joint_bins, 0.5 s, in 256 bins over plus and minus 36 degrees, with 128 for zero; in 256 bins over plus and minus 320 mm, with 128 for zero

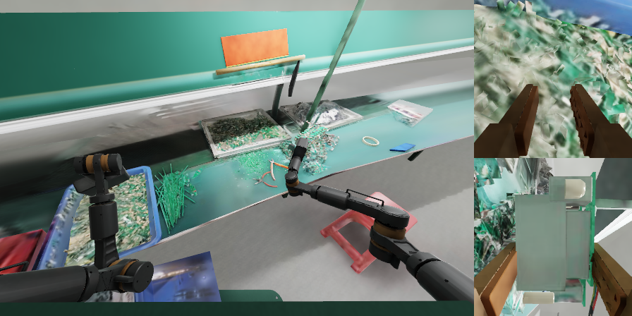R joints 153 -85 1 45 -26 -69 -155, 776 -348 130, 89 -44 -9, 6 -7 100, 39. L joints -116 -107 91 -115 39 106 -23, 522 518 103, 39 34 -86, 65 -76 -1, 20. Base. Camera 103 -1 661, 73 0 -69, 0 -100 0

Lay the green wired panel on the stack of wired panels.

127 127 127 124 128 129 131 0 128 128 128 128 128 128 128 70 128 128 128
